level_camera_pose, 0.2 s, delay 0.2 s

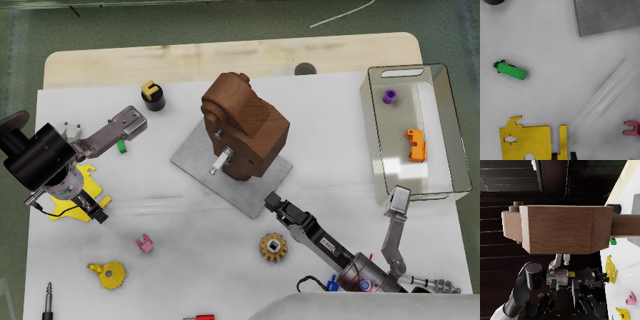R 53 756 188, -74 2 67, 1 100 -2, 20. L -272 918 227, 1 100 0, 72 -1 -70, 18. Camera 964, 0 95 32, 100 0 0
R513689297426502567501600498020 L432730307501600500572499430018

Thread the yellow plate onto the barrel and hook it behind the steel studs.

R513689297426502567501600498021 L432733306501600499572499431017
